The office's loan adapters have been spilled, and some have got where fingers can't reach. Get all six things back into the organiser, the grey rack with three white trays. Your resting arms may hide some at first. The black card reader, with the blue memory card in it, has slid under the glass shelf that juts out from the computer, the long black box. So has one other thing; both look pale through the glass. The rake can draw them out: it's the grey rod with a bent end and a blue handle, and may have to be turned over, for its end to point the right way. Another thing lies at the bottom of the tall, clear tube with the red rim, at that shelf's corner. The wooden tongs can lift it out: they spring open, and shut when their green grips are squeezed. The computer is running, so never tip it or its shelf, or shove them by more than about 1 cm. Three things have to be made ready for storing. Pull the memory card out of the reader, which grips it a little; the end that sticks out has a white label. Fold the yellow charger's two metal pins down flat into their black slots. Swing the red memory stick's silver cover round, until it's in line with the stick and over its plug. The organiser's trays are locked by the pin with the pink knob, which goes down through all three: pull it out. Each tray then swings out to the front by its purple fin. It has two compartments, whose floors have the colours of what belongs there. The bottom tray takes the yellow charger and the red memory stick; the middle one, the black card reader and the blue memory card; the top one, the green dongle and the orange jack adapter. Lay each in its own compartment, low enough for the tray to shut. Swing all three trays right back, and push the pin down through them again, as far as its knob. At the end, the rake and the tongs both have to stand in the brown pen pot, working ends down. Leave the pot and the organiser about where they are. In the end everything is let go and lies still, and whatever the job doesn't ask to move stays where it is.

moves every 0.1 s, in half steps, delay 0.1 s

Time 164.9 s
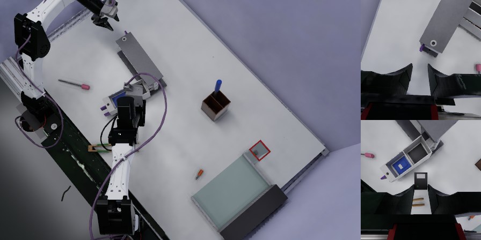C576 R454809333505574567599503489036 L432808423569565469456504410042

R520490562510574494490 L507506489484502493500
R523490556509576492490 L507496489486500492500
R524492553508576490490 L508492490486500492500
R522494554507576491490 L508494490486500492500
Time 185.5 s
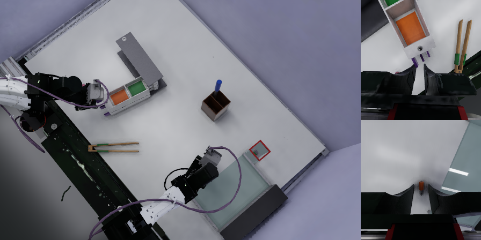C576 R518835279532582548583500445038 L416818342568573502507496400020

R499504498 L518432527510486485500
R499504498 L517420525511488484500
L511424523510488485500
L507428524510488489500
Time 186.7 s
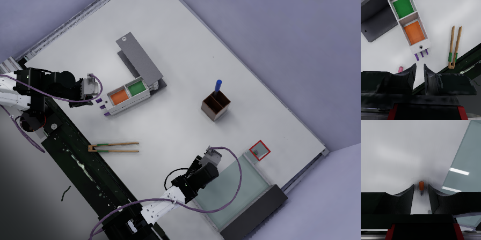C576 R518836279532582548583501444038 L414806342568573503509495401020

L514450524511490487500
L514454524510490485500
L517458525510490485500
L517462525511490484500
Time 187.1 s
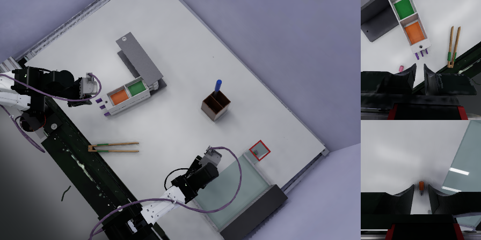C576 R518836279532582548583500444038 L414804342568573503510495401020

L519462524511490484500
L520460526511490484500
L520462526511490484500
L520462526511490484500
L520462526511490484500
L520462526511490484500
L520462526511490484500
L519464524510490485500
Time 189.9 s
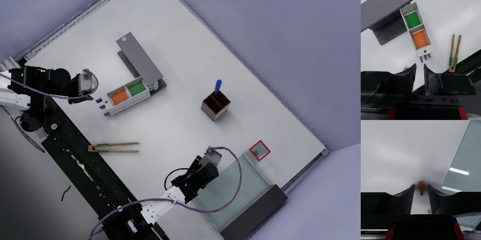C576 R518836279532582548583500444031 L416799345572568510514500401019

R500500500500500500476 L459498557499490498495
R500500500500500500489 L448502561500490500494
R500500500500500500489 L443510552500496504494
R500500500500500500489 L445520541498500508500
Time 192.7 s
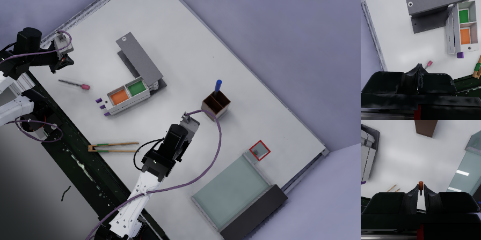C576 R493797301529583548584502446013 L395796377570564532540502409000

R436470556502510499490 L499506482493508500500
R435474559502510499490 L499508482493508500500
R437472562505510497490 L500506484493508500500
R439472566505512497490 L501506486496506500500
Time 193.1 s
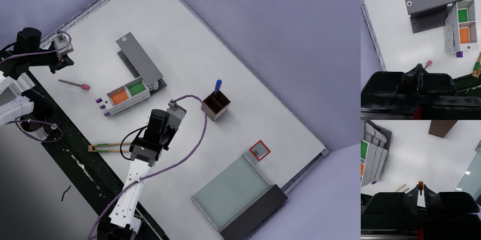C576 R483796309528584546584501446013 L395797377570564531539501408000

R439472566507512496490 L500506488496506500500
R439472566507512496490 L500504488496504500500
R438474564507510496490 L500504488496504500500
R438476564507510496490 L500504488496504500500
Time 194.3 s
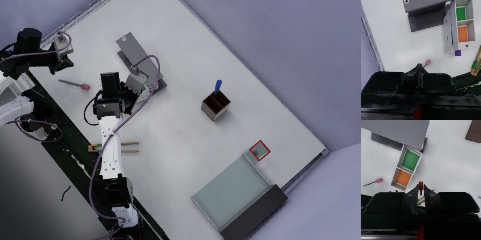C576 R451800340529584546583502444013 L395797376570565529538500408000

R459494540504508495490
R467494531504506495490
R476492523504506495490
R477492520506506494490
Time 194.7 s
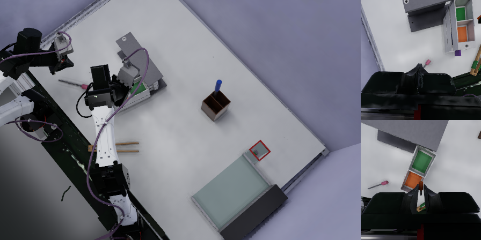C576 R444804346530584545582501443013 L395797376570565529538499408000

R479490519506504494490
R480490517506504494490
R483486515507502496490
R486484515507504496490
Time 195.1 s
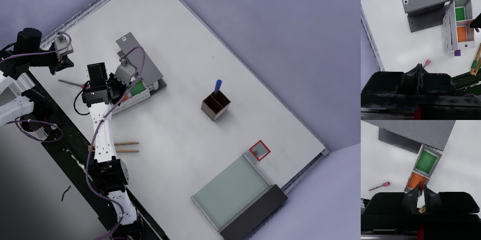C576 R441806349531584544582501442013 L395797375570565528538499407000

R488482512507502496490
R488482514507502496490
R486484513506502494490
R485482514506502494490
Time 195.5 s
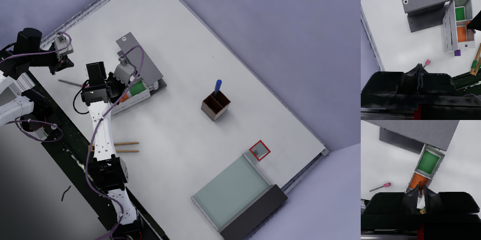C576 R440807350531584545581501442013 L395797375570565528538499407000

R485484514506502494490
R488482507506502494490
R493480504506502494490
R496476505506502494490
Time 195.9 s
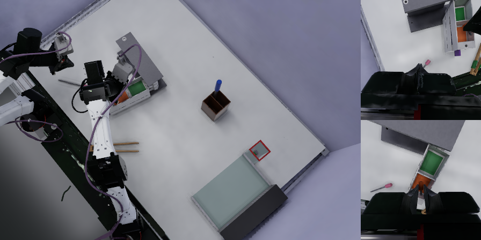C576 R439808351531584545581501442013 L395797375570565528538499407000

R498476504506502494490
R498476504506502494490
R497476502506502494490
R495476503506502494490
R495478503504502495490
R495476503504502495490
R495476503506502494490
R495478503507502496490
R497478502506502494490
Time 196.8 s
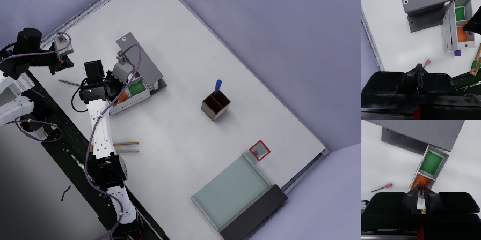C576 R439808352531584545581501441013 L395797375570565528538499407000

R497478502504500495490
R497480502504500495490
R497480502504500495490
R497480502504500495490
R497480502504500495490
R497478502504500495490
R497480502504500495490
R497484502
R497490499
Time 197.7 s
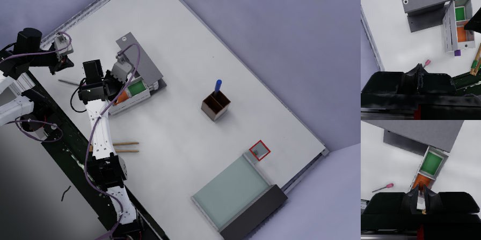C576 R438806352532583546581501442013 L395797375570565528538499407000

R499492498
R498492501
R498492501
R498492501
R499506498
R499518498
R499520498
R501524497
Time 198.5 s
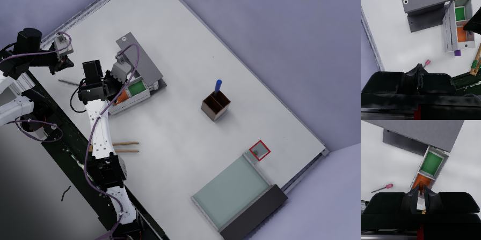C576 R438808352532583545581500442013 L395797375570565528538499407000

R500514500
R501512502507500500490
R501506502507500500490
R500498504509500499490
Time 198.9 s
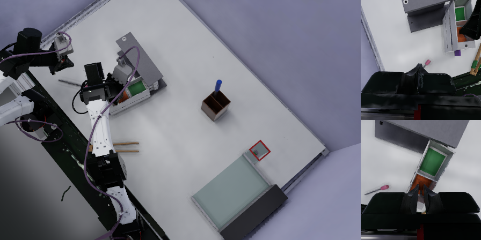C576 R438814351533584543581498442013 L395797375570565528538499407000

R499490505510500501490
R500490504510500501490
R499492503507500500490
R500492500505500501490
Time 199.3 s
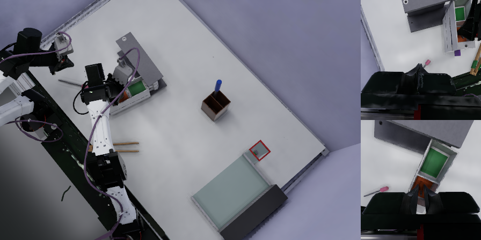C576 R438815352533583545581499441013 L395797375570565528538499407000

R499492498
R501492497
R501492497
R500492496
R500492496
R500492496
R500492496
R500492496
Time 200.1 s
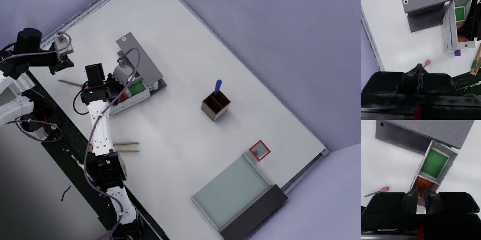C576 R438815352533583545581500441013 L395797375570565528538499407000

R500492496
R500492496
R500492496
R500492496
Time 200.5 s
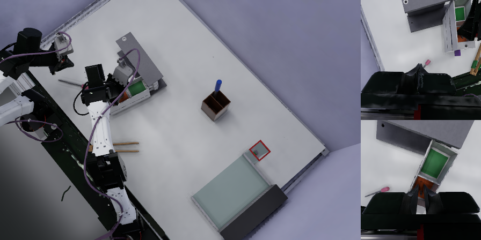C576 R438815352533582546581501441013 L395797375570565528538499407000

R501494497
R501494497
R501494497
R501494497
R499494498
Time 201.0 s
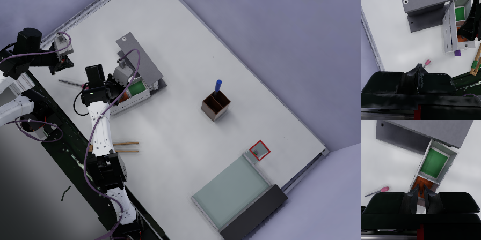C576 R438815352533582546581501441013 L395797375570565528538499407000

R500494500
R500494500
R500494500
R500494500
R500494500
R500494500
R500494500
R500494500502500499514
R500494500502500499513
R500494500502500499512
R500494500
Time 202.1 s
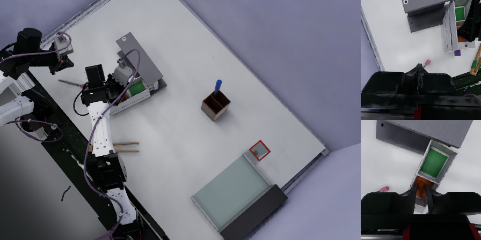C576 R438815352533582546581501441024 L395797375570565528538499407000

R500496500
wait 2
R500488500
R500478500
R500444500
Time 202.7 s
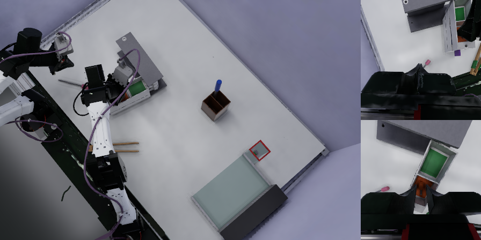C576 R438815352533582546581501441025 L395797375570565528538499407000

R499408503
R490400492498486497507
R485430470486474492507
R480486442469462486508
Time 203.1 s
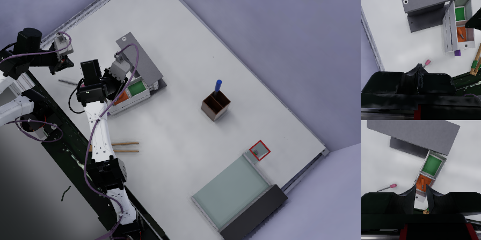C576 R438800352531580550583503444031 L395797375570565528538499407000

R478504434463454485500
R476500440469448486505
R476494442472446488500
R478496443473446490500
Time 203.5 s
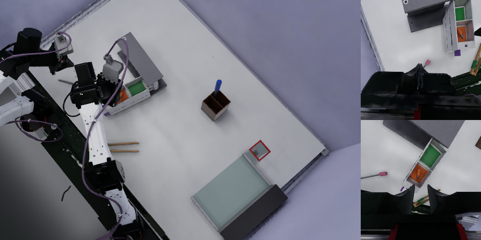C576 R435801344529585543591489459036 L395797375570565528538499407000

R477500444473446490500
R477512449472446491505
R477518449472444491505
R477520449472444491505
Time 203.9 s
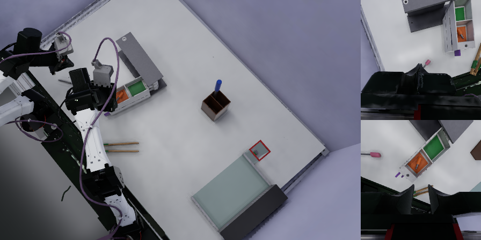C576 R433799336524588541597481483040 L395797375570565528538499407000

R478516450473444493500
R479514452474444492500
R480514454475444494500
R480518454475442494500
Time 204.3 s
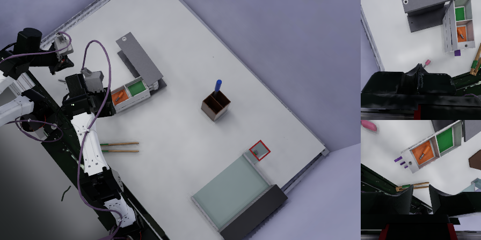C576 R430801328519592535596475512043 L395797375570565528538499407000

R481520456474442495500
R480520458475442496506
R480522458475442496506
R479524457475442496507
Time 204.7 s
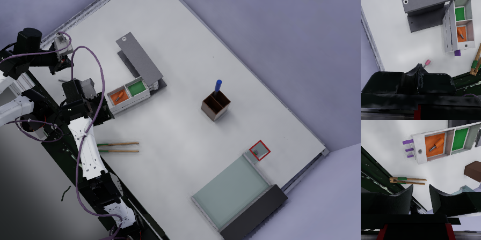C576 R429802322515594530590474535046 L395797375570565528538499407000

R479524457476442495500
R478524459477442497500
R479526461476442498500
R480528465477442500507
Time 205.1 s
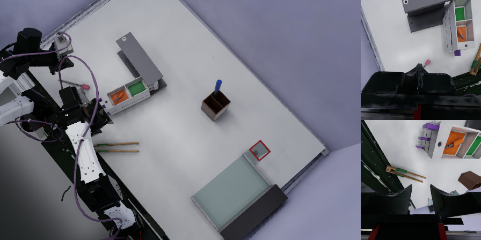C576 R427805316512596524577475559051 L395797375570565528538499407000

R478530467478442501507
R477532465478442501505
R476532468479442503500
R474532471481440504500
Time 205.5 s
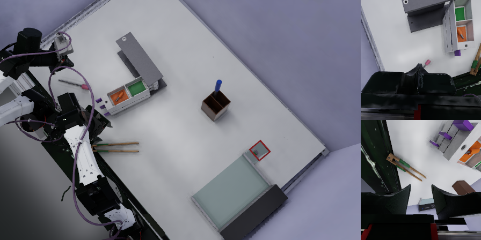C576 R426809310509598517556481580057 L395797375570565528538499407000

R473536474480440505500
R473540474480440505500
R470542476481442507500
R470550473481442507500
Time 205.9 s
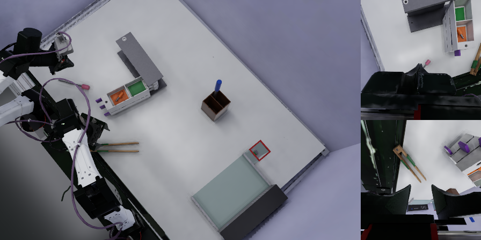C576 R424813305507599510533488594057 L395797375570565528538499407000

R469550474482442508500
R474540483484456509500
R477538488487466510500
R480536493490474511500
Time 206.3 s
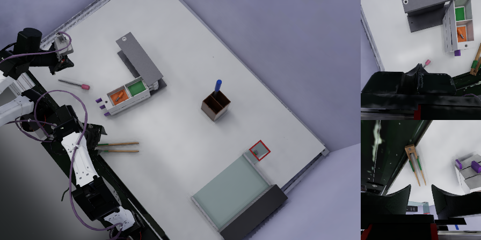C576 R422818302505600505514494599057 L395797375570565528538499407000

R482540490489478509500
R482538490491480508500
R481532491491482508500
R481532491491484508500
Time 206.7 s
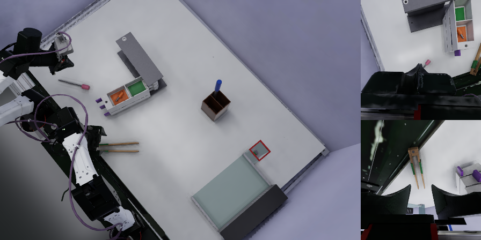C576 R422822302504600504506496600057 L395797375570565528538499407000

R482530490491486508500
R484534489490486506500
R484530489490488506500
R485524490490490506500
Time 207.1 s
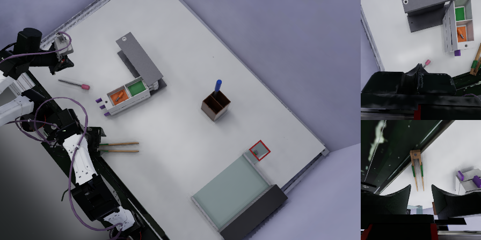C576 R421824301503600503501497600057 L395797375570565528538499407000

R485520490490494506500
R487520489490494506500
R488520488490496506500
R488520488490496506500
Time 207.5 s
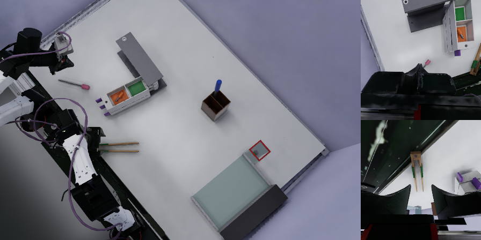C576 R421825302502600504499496600057 L395797375570565528538499407000

R488520488489496504500
R488518488489496504500
R489518490489496504500
R489518490489496504500
R488518488489496504500
R489518490489496504500
R489518490489496504500
R489518490489496504500
R489518490489496504500
R489518490489496504500
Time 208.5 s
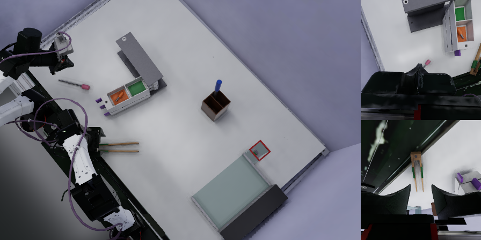C576 R421825302502600504499496600057 L395797375570565528538499407000

R491516489490496503500
R493516492492498502500
R497514495494498501500
R498512497
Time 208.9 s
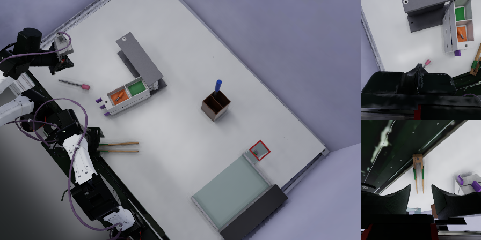C576 R419826301499600502497498600057 L395797375570565528538499407000

R500512496
R501512495
R502512496
R502512496
R501512495
R502512496
R501528495
R501540495
R500546493
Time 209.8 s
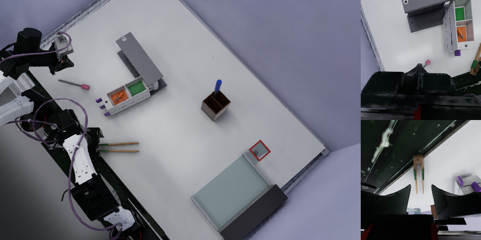C576 R419826301499600501497499600057 L395797375570565528538499407000

R500548496
R496542498
R497538499
R496536498
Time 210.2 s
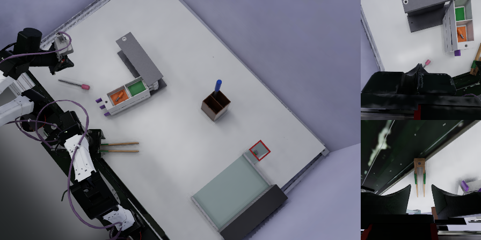C576 R419831300499600500497500600057 L395797375570565528538499407000

R498536497
R498532497
R498530497
R498530497
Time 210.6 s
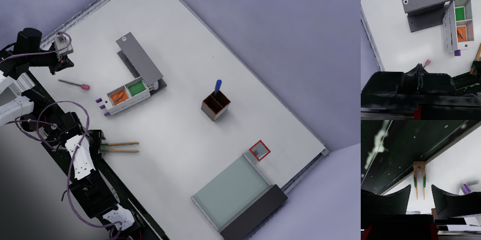C576 R419834300499600501497499600057 L395797375570565528538499407000

R500526496
R500524493
R500518493
R501516495
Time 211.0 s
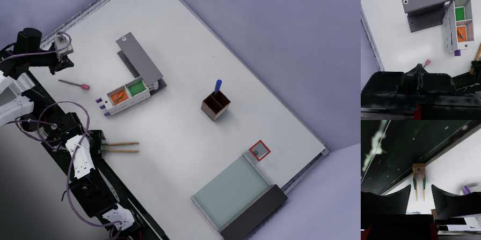C576 R419835300499600501496499600057 L395797375570565528538499407000

R501516495
R501516495
R500516493
R501516495
R501516495
R500516493
R500516493
R500516493
R501516495
R501516495
R501514495
R501512495
R501510495
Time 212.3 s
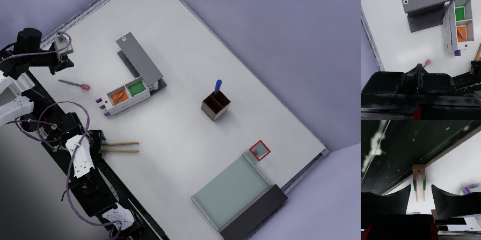C576 R419836300499600501496499600057 L395797375570565528538499407000

R501510495
R501510495
R501510495
R501510495
R501510495
R502506496
R501502497
hold
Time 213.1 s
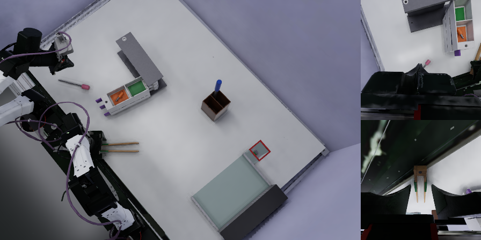C576 R419837300500600499496501600057 L395797375570565528538499407000

hold
R500500500500500500460
R500500500500500500460
R500500500500500500465
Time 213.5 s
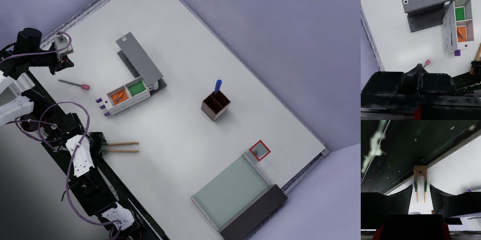C576 R419837300500600499496501600025 L395797375570565528538499407000

R500500500500500500488
R500500500500500500488
R500500500500500500488
R500472500
R500444500
R505420501501504502490
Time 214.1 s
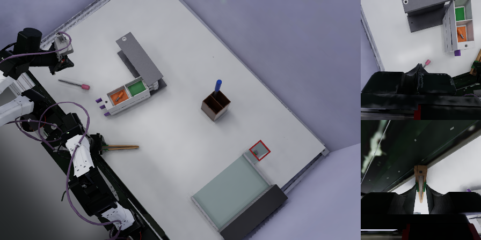C576 R419837299500600498496502600025 L395797375570565528538499407000

R509398507505506504490
R522394510513520514490
R536394509515534521490
R550400510517546525490
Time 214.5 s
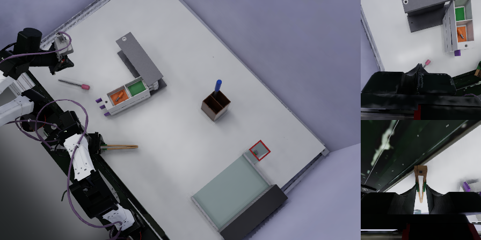C576 R420827299497600499500501600025 L395797375570565528538499407000

R557410511516552528490
R557420506516552528490
R554426501514550529490
R554430496513550530490
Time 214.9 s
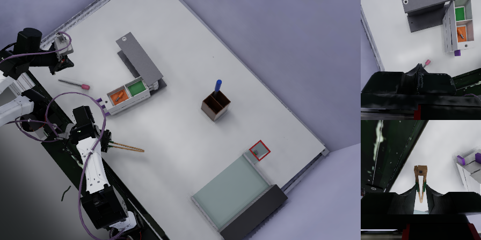C576 R428818301487599508522495597025 L395797375570565528538499407000

R553430499513550530490
R553430499513550530490
R550432498514550529490
R550432498515550530490
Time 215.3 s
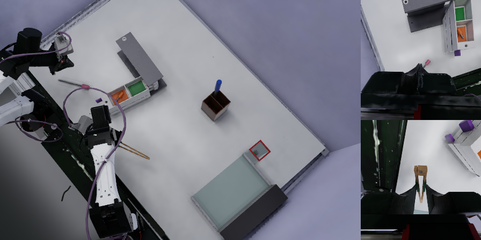C576 R437810302478596518546494589025 L395797375570565528538499407000

R550430498515550530490
R551432500516550532490
R552432502516550532490
R552432502519548528490
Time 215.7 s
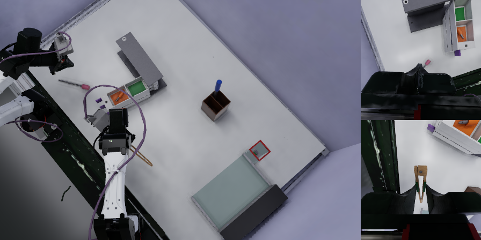C576 R446802302472592529567497574025 L395797375570565528538499407000

R551428505522548526490
R552426506529548518490
R556424509535548512490
R561426513539548507490
